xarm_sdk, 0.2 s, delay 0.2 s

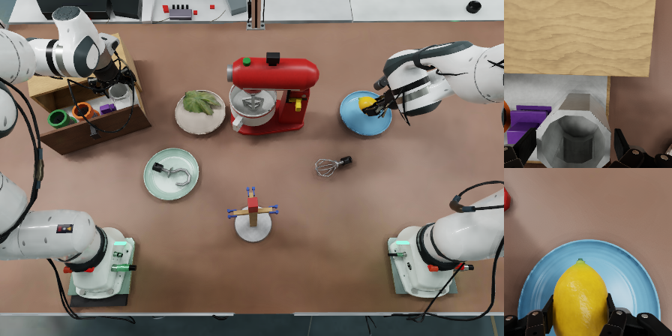R 516 -419 74, 32 32 -89, 68 -73 -2, 57. L 552 513 119, -1 1 -100, 36 -93 -1, 87. Camera -106 22 1058, 36 1 -93, 0 -100 -1
right.set_servo_cartesian([516.4, -419.3, 74.0, -178.7, -27.0, 42.1])
right.set_gripper_position(541)
left.set_servo_cartesian([552.2, 513.0, 119.0, -179.3, 0.4, 21.1])
left.set_gripper_position(831)

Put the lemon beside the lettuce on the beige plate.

right.set_servo_cartesian([454.3, -348.6, 127.4, -177.7, -24.3, 49.6])
right.set_gripper_position(161)
left.set_servo_cartesian([547.0, 514.8, 163.4, -179.3, 0.4, 21.1])
